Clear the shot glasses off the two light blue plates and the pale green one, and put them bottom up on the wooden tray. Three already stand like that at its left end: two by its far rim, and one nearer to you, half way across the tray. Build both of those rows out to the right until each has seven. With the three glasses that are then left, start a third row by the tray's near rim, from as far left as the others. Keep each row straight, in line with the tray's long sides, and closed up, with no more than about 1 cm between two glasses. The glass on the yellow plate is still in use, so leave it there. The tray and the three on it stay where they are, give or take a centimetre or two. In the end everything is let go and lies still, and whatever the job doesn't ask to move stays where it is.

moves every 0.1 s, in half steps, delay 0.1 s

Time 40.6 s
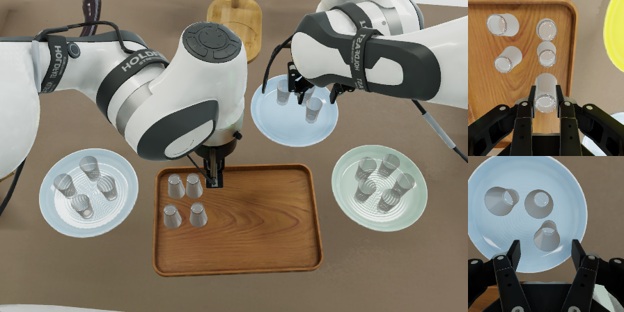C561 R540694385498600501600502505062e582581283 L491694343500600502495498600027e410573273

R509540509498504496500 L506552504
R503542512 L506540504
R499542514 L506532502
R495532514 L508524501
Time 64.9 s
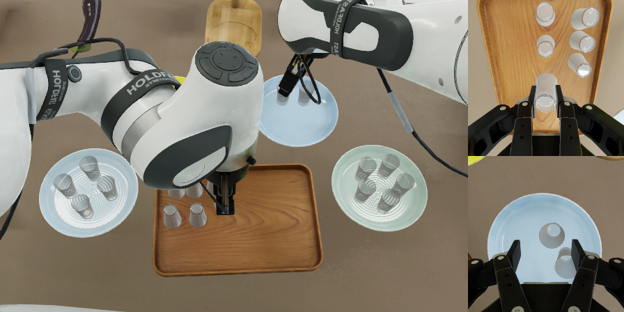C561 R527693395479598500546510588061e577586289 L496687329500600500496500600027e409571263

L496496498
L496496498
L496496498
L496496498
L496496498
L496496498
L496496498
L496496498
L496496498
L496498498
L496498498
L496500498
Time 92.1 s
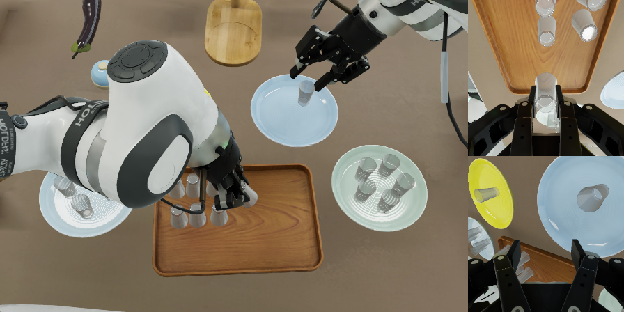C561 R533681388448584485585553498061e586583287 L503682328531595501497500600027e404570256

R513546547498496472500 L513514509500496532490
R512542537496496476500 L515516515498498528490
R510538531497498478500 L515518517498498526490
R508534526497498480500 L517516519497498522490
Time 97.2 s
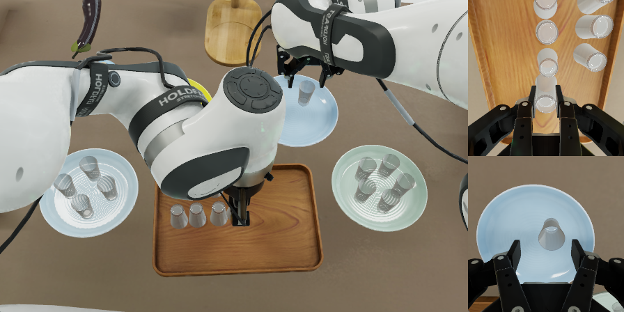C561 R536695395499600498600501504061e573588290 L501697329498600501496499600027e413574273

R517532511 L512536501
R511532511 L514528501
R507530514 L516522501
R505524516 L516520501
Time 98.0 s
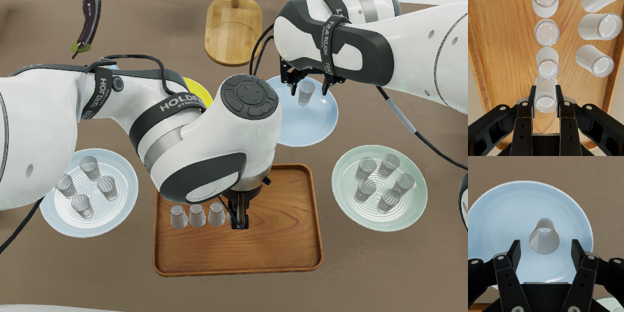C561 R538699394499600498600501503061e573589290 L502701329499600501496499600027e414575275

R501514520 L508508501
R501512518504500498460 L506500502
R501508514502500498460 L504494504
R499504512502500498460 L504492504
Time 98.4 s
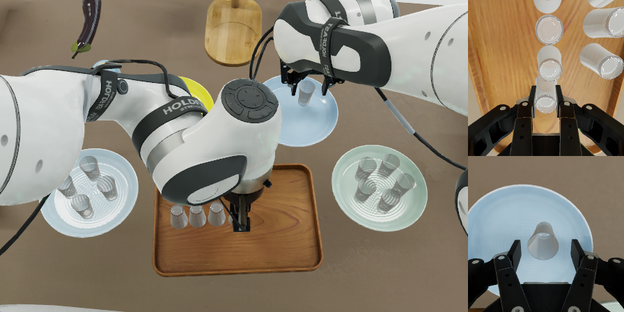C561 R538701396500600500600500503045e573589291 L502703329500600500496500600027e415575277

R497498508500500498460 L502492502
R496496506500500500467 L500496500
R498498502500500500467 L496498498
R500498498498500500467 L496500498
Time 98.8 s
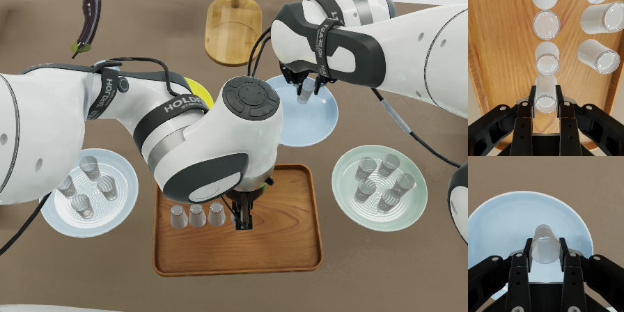C561 R538701397500600501600500503033e572590291 L503702329501600500496500600027e415575277

R502498496 L496500498
R502498496 L496500498
R502498496
R500500496
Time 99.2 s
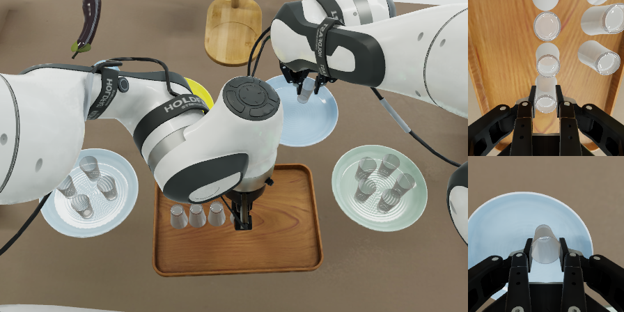C561 R538701397501600500600499503033e572590291 L503702329500600500496500600027e415575277

R500484496 L498498500500500500524
R500468498 L500498500500500500524
R500438498501500508490 L500488500500500500524
R500414496501500516490 L500478500500500500516
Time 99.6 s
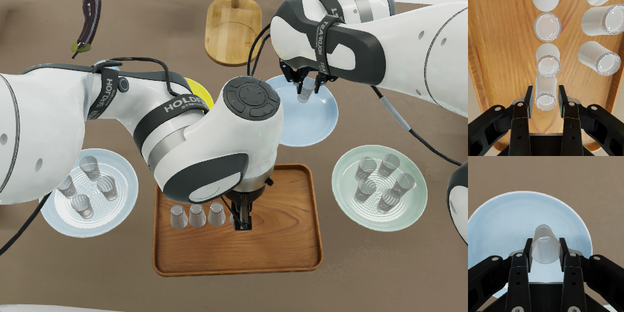C561 R538698398501600500600499503033e572590291 L503702329500600500496500600048e415575277

R501424492499500516490 L500478500
R495412480498500528490 L498460498501500490500
R486406475497498540490 L498444496501500482500
R476396463497498550490 L492428495502500466500
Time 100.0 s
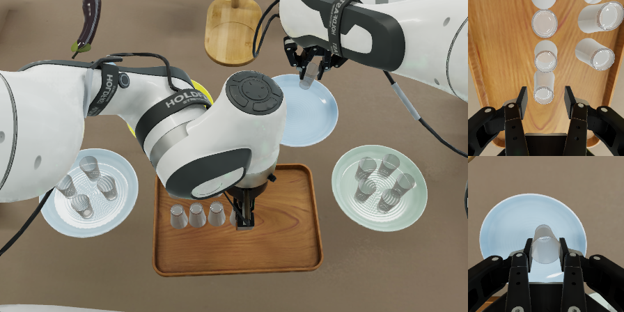C561 R537687398492600500600508502033e576586288 L504699330502600499495501600050e414575274

R471388452498496556490 L484418497505502456500
R462396436498496556490 L466418498509500447517
R453406423500496556490 L450420499511500447517
R448428415500498556490 L441422516513498447515
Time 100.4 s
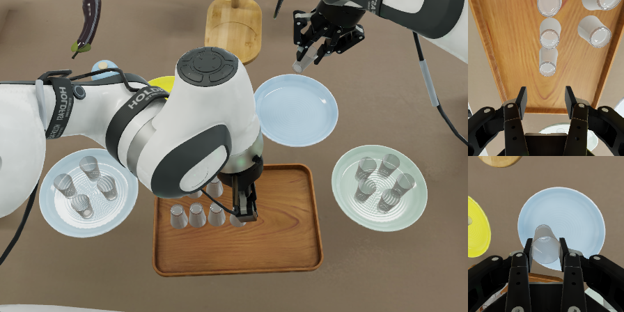C561 R532672395466594499594534502033e582581283 L507687329527596496497505600065e408572264

R446444413500498556490 L438424532513498447500
R455466419501498550490 L443432552513496451500e436492442
R461482428503500546490 L450440565511496455500
R468492440505502540490 L458450567508496461500
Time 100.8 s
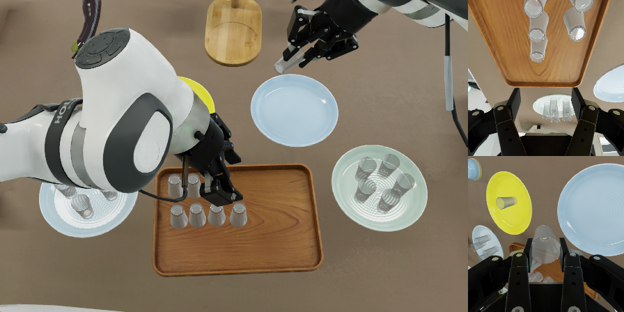C561 R523665386444582496582557502033e586577277 L500676336550586499497503600067e401570255

R470494442504502538490 L464456570508498461500
R468494442504502538490 L469458572505498460500
R472490446504502536490 L474460566506500462500
R472490446504504536490 L477460574505500460500
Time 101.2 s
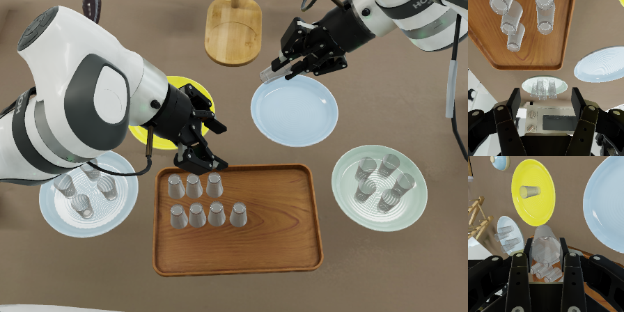C561 R517666380429571495571571501033e588575274 L495670347566575501497502600067e397570257

R472488444504504538490 L479464581505498458500
R476488445504504536490 L483474579504498462500
R472488444505504540490 L491484583503498460500
R468486444503504544490 L501488586503498454500
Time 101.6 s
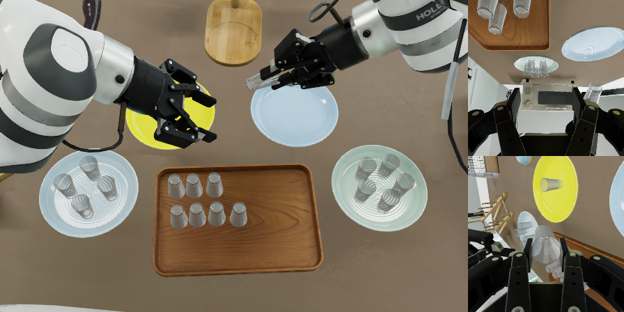C561 R512665375418557496557582501033e589575273 L492664356579561501498502600067e397570261

R469486448503502548490 L517496581505498448500
R473488454503502550490 L527502576505496448500
R486490469502504536490 L522510559506494464500
R491496483502504534490 L527510544506494466500
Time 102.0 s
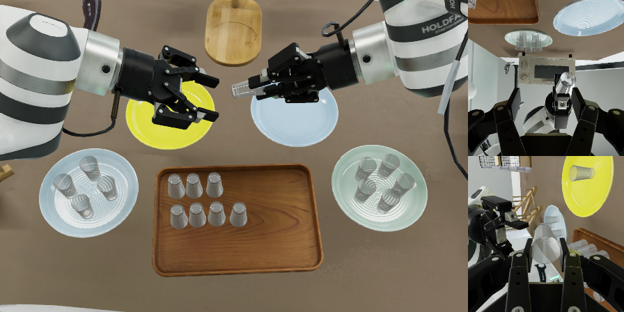C561 R506664369407537495537593501033e589575274 L495663364592539500499502600067e400571270

R491498491502504532490 L528504532506494466500
R492500495502504532490 L526500524506494466500
R496506496502504524490 L514504523504492476500
R500506498502506524490 L510504525504492476500
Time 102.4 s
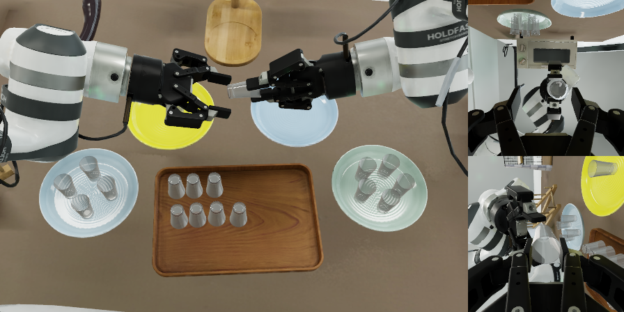C561 R505663368403523495524597500033e589576276 L500663365597524499501502600067e403573277

R500502498502506526490 L508502526504492474500
R502498498502506530490 L510500525506492470500
R504500498502506526490 L506506528504492474500
R504504498502506526490 L506510528504490474500
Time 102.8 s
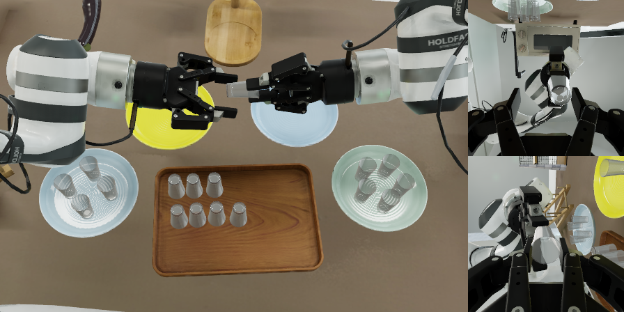C561 R505662368401512495512599500033e588578280 L502661365599511498502502600067e405575281

R502502498502506526490 L508510530504490474500
R500502498501506520490 L504508528505490480500
R502502498501506514490 L498510528503490488500
R502502500503506508490 L494508528504490494500
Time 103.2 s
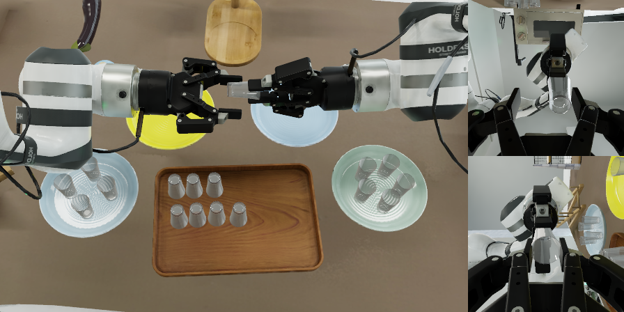C561 R505663367400503495503600499033e588580284 L504662365600501498502502600067e407577286

R500498500502506506490 L492504527504488496500
R500496502502506504490 L492502527504488498500
R500496502502506504490 L492504525504490498500
R502498500502506504490 L493506518504492500500
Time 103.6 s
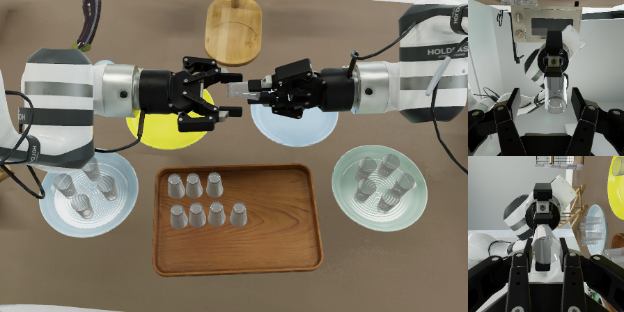C561 R504663368400501495501600499033e588581284 L504661367600500500500501600067e407577287

R504502498 L497508512502494500500
R504504496 L500508504
R502502496 L502508500
L502504498
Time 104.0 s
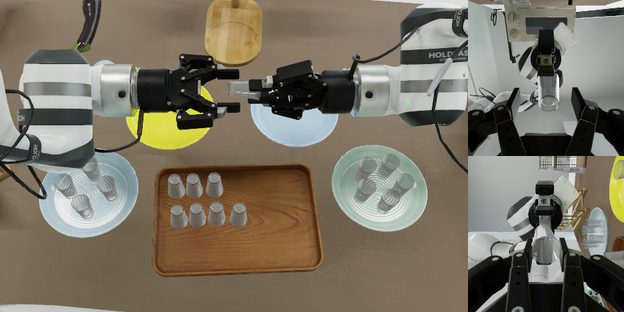C561 R505663368400499497499600500033e588581285 L503662368600499503497500600067e407577287

R500496498
R500496498
R500496500
R500496500
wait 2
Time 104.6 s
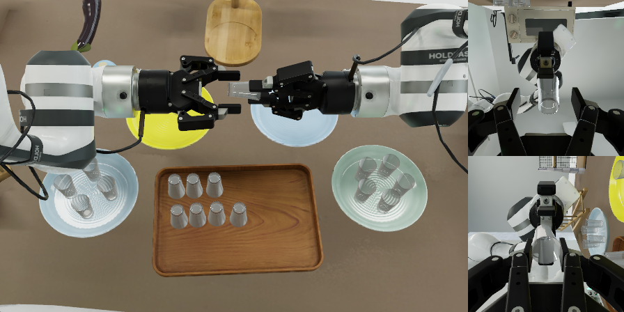C561 R505663368400500498500600500033e588580284 L503663368600500503497500600067e408577288

hold
hold
hold
hold
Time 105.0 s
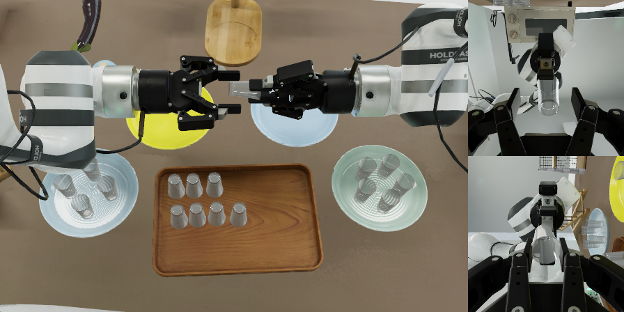C561 R505663367400500498500600500033e589580284 L503663368600500503497500600067e408577288

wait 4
L498498498500500500460
L498498498500500500460
L498498498500500500460
L498498498500500500460
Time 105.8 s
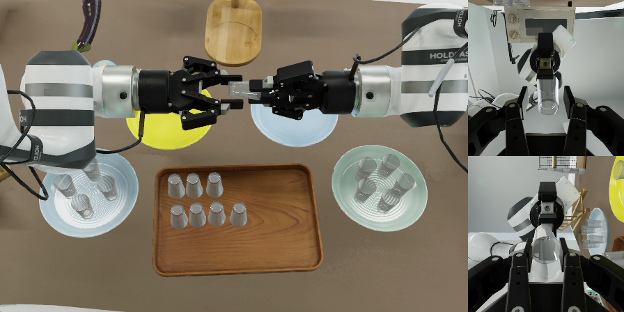C561 R505663367400500498500600500033e589580284 L503663368600500503497500600032e408577288

L498498498500500500467
L500498494500502500473
L500498494500502500474
L500498494500502500474
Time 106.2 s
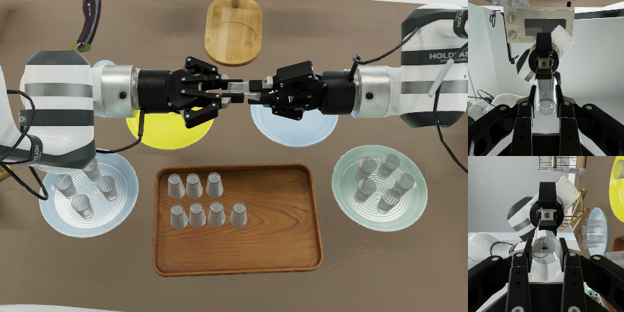C561 R505663367400500498500600500033e588580284 L503663369600500503497500600026e407577287

L500498494
L500498494
L500498494
L502498494
R502502502500500498529 L502498496
R504502502500500498529 L502500496
R510502501497502492529 L492500495501502508490
R514502501495506484521 L480502495499500518490
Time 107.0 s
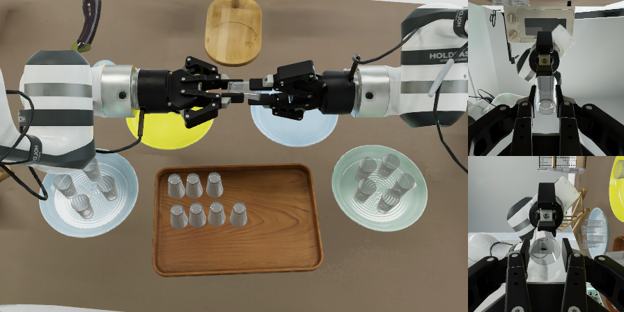C561 R505663368400501498501600500052e589579283 L503662368600500502498500600026e407577286

R526500496490510473509 L470504496498498532490
R537498488485512461500 L462504496497496544490
R550498475483514455500 L467502488497496550490
R560498468483516451500 L477502479497496554490
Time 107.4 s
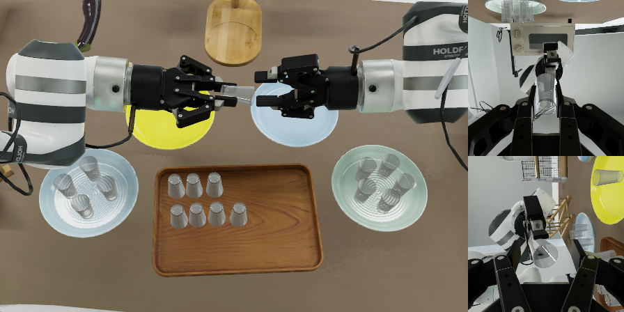C561 R508665370402518505517598491061e590576277 L499664367598519502498500600026e404574280

R572508461483516451500 L492508468497496554490
R577518457483516451500 L504514462497496554490
R581532457483516453500 L509522459497496554490
R581542457483516453500 L511528459497496552490
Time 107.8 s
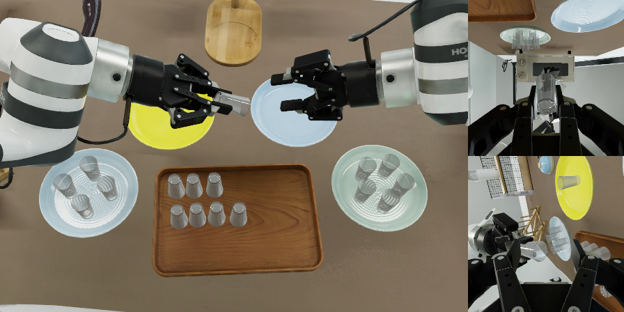C561 R519667368411543513540589479061e594571264 L498664361589546502498500600026e401571269

R579548457483514453500 L512532461497496552490
R578548459483514451500 L512534463497496552490
R574548459481514451500 L512538463497496552490
R574546461481514451500 L512538463497496552490
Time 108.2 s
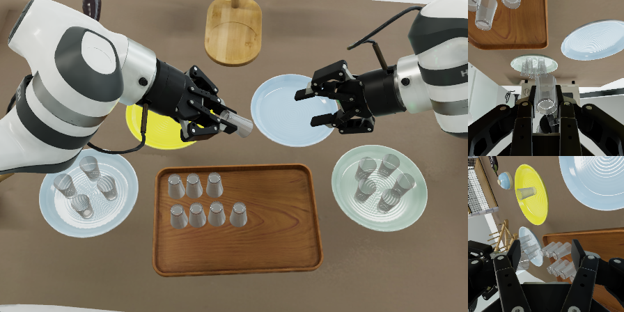C561 R532674364426565516558574466061e597569256 L500669354571570501498500600026e400570263

R574546461483514451500 L514540463499496550490
R578546461483516451500 L514542463499494550490
R580548463483516451500 L514540469499494550490
R584548463481516451500 L514540475497494550490
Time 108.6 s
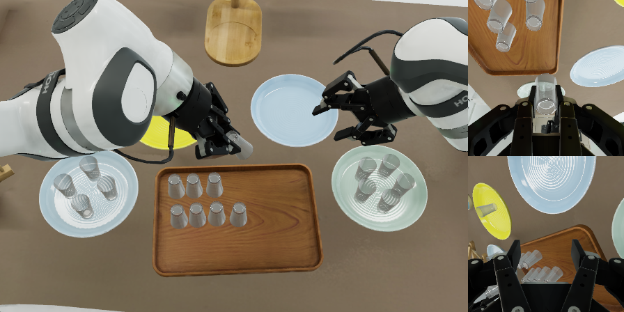C561 R542680361446583515570554453061e598569252 L501675346548588502498499600026e402570261

R582546465481514453500 L515538489497496546490
R576542467483514457500 L518538501495496542490
R564536472486510465500 L519538511492498535490
R554534474488508469500 L521540519490498533490
